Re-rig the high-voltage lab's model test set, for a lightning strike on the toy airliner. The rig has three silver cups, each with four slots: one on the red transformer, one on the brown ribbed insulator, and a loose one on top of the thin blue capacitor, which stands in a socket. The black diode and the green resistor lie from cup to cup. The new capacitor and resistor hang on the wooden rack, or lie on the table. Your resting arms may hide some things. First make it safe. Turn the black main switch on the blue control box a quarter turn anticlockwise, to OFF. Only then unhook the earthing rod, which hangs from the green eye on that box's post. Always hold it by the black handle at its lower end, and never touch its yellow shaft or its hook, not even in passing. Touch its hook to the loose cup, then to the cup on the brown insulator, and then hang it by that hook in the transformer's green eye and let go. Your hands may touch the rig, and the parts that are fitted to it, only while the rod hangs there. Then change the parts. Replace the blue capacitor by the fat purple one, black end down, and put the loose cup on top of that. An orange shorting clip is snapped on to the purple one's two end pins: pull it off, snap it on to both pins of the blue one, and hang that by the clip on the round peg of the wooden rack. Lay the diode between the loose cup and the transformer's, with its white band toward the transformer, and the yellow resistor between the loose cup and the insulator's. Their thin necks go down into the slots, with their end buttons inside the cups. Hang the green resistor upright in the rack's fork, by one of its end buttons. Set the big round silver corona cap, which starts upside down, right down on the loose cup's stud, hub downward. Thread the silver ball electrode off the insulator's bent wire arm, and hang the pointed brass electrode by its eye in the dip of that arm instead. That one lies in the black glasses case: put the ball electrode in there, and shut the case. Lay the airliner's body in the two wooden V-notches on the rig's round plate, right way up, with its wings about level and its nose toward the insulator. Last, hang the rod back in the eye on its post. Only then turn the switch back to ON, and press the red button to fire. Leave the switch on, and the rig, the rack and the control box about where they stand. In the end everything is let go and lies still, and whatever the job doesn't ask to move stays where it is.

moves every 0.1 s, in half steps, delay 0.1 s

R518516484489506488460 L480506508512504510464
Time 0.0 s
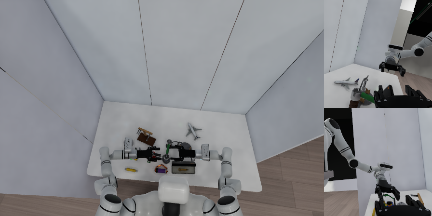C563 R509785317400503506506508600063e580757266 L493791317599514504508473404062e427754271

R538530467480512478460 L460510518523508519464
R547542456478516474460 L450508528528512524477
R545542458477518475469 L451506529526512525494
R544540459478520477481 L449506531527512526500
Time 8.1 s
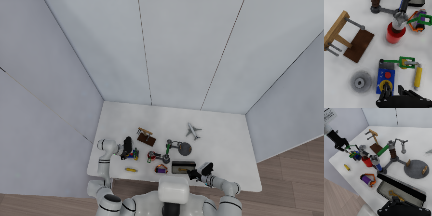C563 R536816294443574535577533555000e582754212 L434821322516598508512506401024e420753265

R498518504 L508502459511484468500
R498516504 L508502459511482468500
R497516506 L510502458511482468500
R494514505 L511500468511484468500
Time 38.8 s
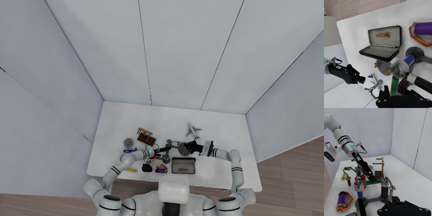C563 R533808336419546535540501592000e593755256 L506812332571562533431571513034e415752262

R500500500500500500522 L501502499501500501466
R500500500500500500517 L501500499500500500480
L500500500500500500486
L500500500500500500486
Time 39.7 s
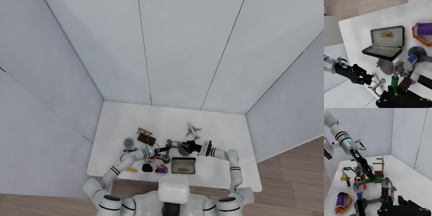C563 R530809337419546535540501591021e592755257 L507807332571562533432572511016e414751262

R483508508 L494438503494492497490
R487508507 L493438504492488494490
R490508507 L491434505488482493490
R490508507 L491442505489484494490
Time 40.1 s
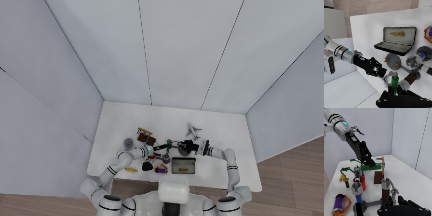C563 R527810338419546535540501592021e590756258 L506795332571561535434575502016e412750262

R489508505 L481446512486482491490
R487508507 L470444523482478487490
R493506504 L480466516490486493490
R493504504 L471486522490488495490
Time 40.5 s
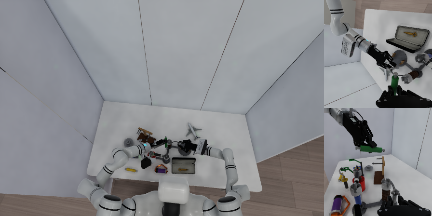C563 R525812339419546535540501592021e588756259 L502782335570560539442580482016e410748263

R493506504 L454490535485482490490
R493504504 L455492537489482491490e493496498
R497502503 L456498533488484493490
L449502539483482488490
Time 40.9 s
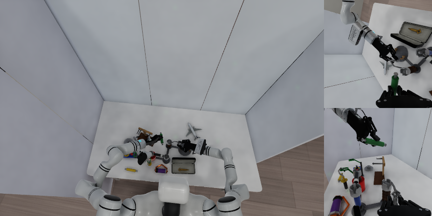C563 R524813339419546535540501592021e587757260 L494780341570559541450581469016e408746263

L449502542485482490490
L448500538485482490490
L441498536485482487490
L448500529488484490490
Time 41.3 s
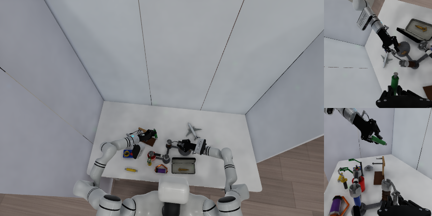C563 R524813340419546535540501592021e587757260 L483780349569558543462580453016e406745264

L444502517486482491490
L435500509483480488490
L439502508486484491490
L441504498486484488490
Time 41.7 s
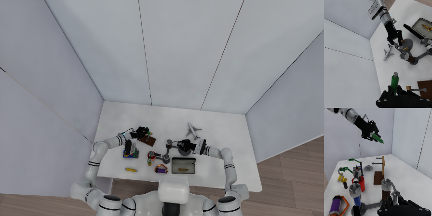C563 R524813340419546535540501592021e587757260 L472780352568557546476577441016e404743262

L432502492485482487490e492502471
L435506492485484490490
L446512493484482485490
L445520491481476482490
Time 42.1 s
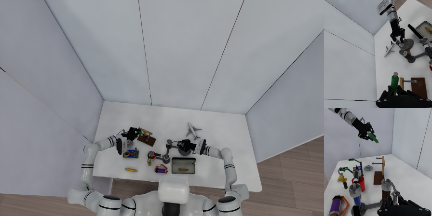C563 R524813340419546535540501592021e587757260 L461780351568556548488573433016e402743258

L455534493479474481490
L472540496479476481490
L483546499478476479490
L490548501480474478490
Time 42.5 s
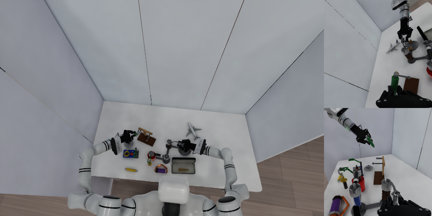C563 R524813340419546535540501592021e587757260 L452786350567554551509562422016e402745254

L496552501480474478490
L499554501480476478490
L499554501480476478490
L499554501480476478490
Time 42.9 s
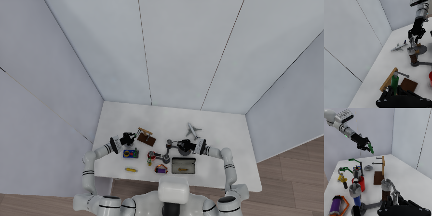C563 R524813340419546535540501592021e587757260 L451796350565551556533547418016e407749251

L500554500480478478490
L499552501481478477490
L498550504481476477490
L500550503481478477490
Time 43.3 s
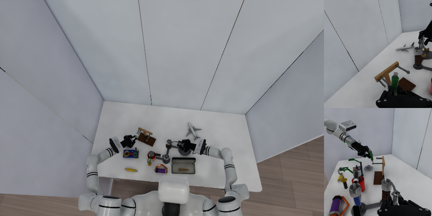C563 R524813340419546535540501592021e587757260 L450808350564549559553528420016e412752251

L503530503489488485490
L503524503492490488490
L501526504489486485490
L500530500488486487490
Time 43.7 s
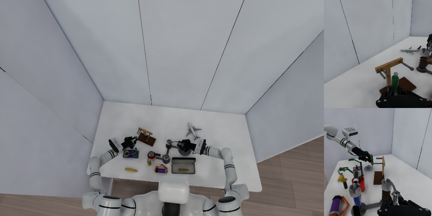C563 R524813340419546535540501592021e587757260 L450815351563547562564513425016e415754253

L500518503493492493490
L503510509496496496490
L505506514497496497490
L507504516
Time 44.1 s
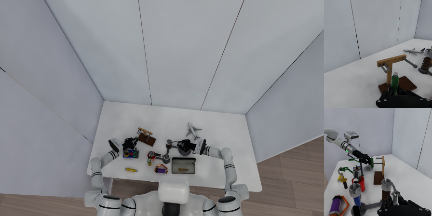C563 R524813340419546535540501592021e587757260 L450820351562547563570503429016e417755255

L504506513497498497490
L504504513
L505502511500498497490
L504502510
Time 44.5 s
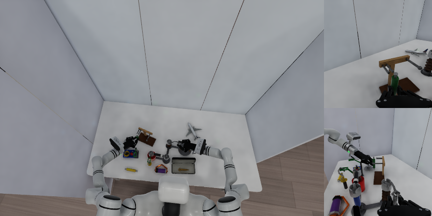C563 R524813340419546535540501592021e587757260 L451821353562547563571501430016e418755258

L503504506
Re508496503 L501500504
Re508496503
R506500503
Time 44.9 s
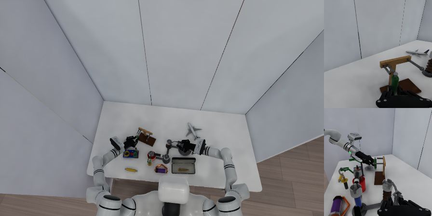C563 R523813339419546535540501592021e588756260 L452822354562546564572500430016e419755260

hold
hold
hold
hold
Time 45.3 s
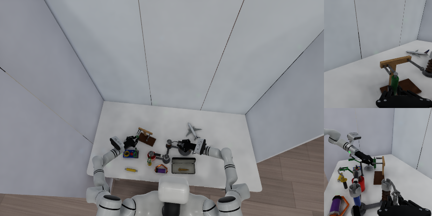C563 R524813340419546535540501591021e588756260 L452822354562546564572500430016e419755260

hold
hold
L500500506
L501500510
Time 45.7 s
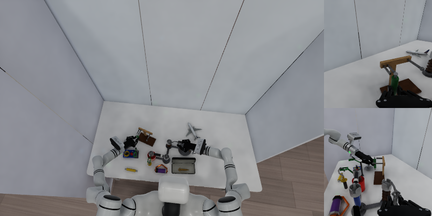C563 R524813340419546535540501592021e588756260 L452822355562546564572500430016e419754260

L502500511
L502500511
L501500510
L501500510
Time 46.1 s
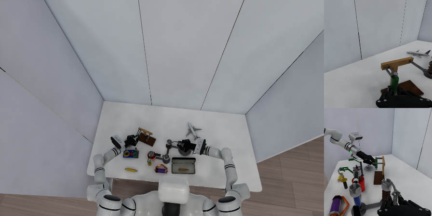C563 R524813340419546535540501592021e588756260 L453822357562546564572500430016e419754262

L502498511
L503498509
L501500510
L502502511
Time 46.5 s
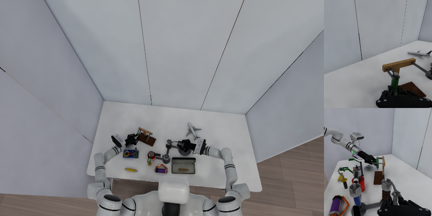C563 R524813340419546535540501592021e588756260 L454822359562546564572500430016e420754264

L501500510
L501502507
L500504506
L500502503
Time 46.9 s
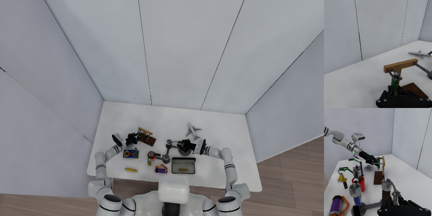C563 R524813340419546535540501592021e588756260 L454822360562546564572500430016e420753266

hold
hold
hold
R501500501501496499479 L497500500500500503516
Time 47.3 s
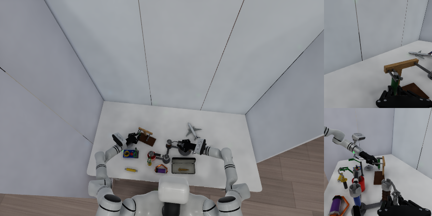C563 R524813340419546535540501592021e588756260 L454822361562546564572500430016e420753267

R501500501501494499479 L497500500500500503516
R500496500501496499489 L499502499500500500513
R500498500501498499491
R501496499497498494491 L485486484
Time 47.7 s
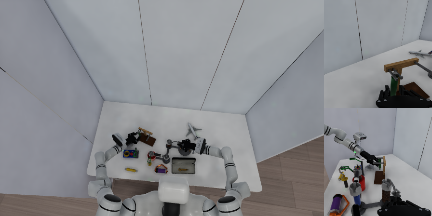C563 R524813340418547534538500592010e589755262 L454823360561547564572501430030e420753267

R506496497496498487491 L467474468
R510496499498498483491 L459466459
R513494499498500483491 L464452462500500506500
R513494502499500482491 L466448463500502506500
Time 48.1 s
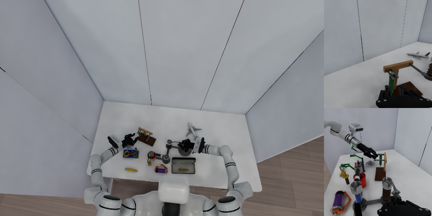C563 R524812339423555531537500593010e591754261 L449815355561546564572500430030e416753257

R514492503501500483491 L470448465501502507500
R514490503499500484491 L477444467501504510500
R514490503500500486491 L483442467500504511500
R508492503502498490491 L487466477500502508500
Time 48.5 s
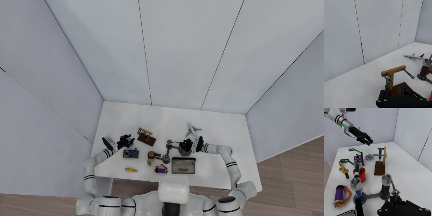C563 R527812338429564530538498593010e595752261 L445804349561548563571503429030e410752247

R511492503500498494491 L514484471501508518500
R516488502500500494491 L538486456501510527500
R514488500500500494491 L534484466502510523500
R518488499500498494491 L534498469501510524500
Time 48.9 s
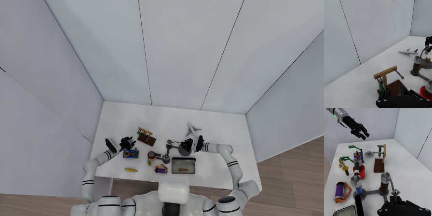C563 R529810338433568529537496593010e597750262 L448798343557556560566512426030e407749239

R524486497 L546502465500510530500
R520486498502500496491 L543500470502510523500
R539494486 L535500476502510523500
R559498475502496496491 L541504470499512525500
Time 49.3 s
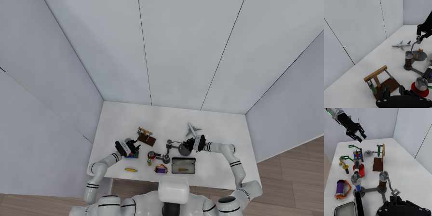C563 R533807338435570530537495593010e600748262 L456797336551564557558523422030e406748236

R562502475 L543500476499514523500
R532500487526472487491 L542500477498516524500
R511502495552442476491 L549500471496520531500
R501500499557434474491 L552498471496524534500
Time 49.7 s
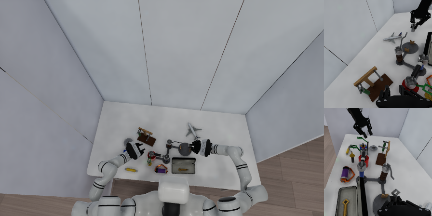C563 R542807334436571529526484595010e604746257 L464798331544574551547530417030e407750241

R501502501559436472491 L548496475496524531500
R501500501559436472491 L545496475495524530500
R503500500557436474491 L545498475493526531500
R503500500557434474491 L546496476495526530500
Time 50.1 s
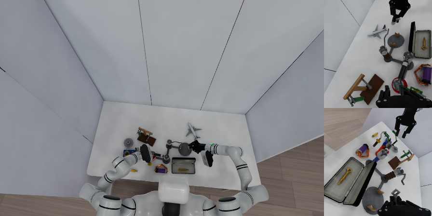C563 R542807334436571529472443577010e604746257 L474799324532585541525534409030e412751258

R501502501559434472491 L545498477495524530500e571494590
R501500501559436472491 L545498475493524531500e581486586
R501500501557436474491 L546498473493526531500
R505504470539454477491 L543508484493526528500
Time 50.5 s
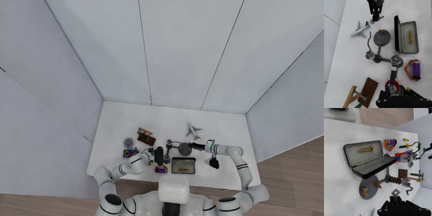C563 R542807334436571529429431512010e605745257 L483799318517594531498532405030e427748279

R509508439520472481491e511502454 L540520496492524527500
R511510454507486488491 L524514499495514515500e532464546
R513510455508486485491 L513518505500504506500e499472528
R510508441515478481491 L500528514
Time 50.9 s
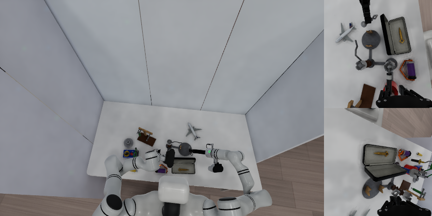C563 R543808326438574528422439489010e607745251 L490801316507597525482526405030e438744289

R510510455507484488491 L501520510
R513508458509486486491 L500520508499500501500
R512508440515478481491 L501526510
R511510454507486488491 L501518504e494492505
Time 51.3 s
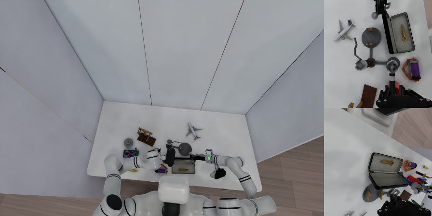C563 R544809315444578527418451470010e609744243 L490806319505597526481526405030e437742290

R514510459509486486491 L501514501e493490507
R515508445515478481491 L500516506
R522518441513474479491 L500518506
R527522456515474478491 L501516504
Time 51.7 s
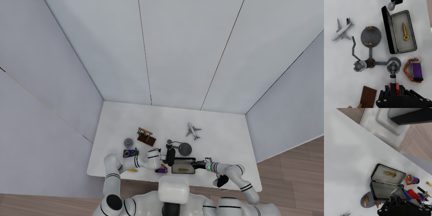C563 R546810304449582526419464454010e610742235 L490810320505597525481526405030e436742290

R511542479511478482491 L503514503
R492562497508482485491 L501514501
R486544505506490492491e474532508 L500510500
R483538508 L500506500e494490508
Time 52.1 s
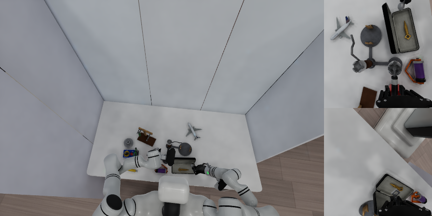C563 R547819300456586525423478440010e609743232 L490812321505597526481526405030e436742290

R488546508500498500491 Le495488510
R487544507
R493522507
R496520501
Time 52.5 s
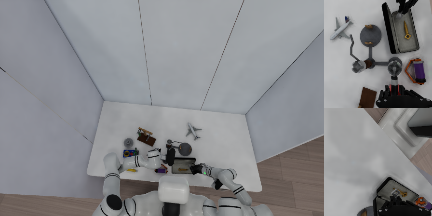C563 R545827301456586525424479439010e605747233 L490813321505597525481526405030e435741291

R499524501
R497524500
R499518501
R499516501
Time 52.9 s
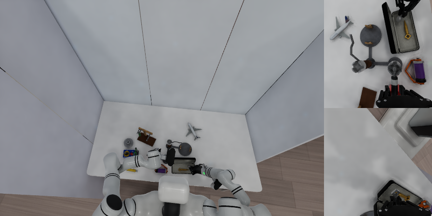C563 R545831301456586525424479439010e604748233 L490813321505597525481526405030e435741291

R499514501 Le497490508
R497512500 Le497490508
R497514500
R500514500
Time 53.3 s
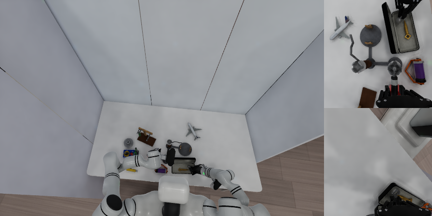C563 R545834301456586525424479439010e603749233 L490813321505597525481526405030e435740292

R500508500
hold
hold
hold
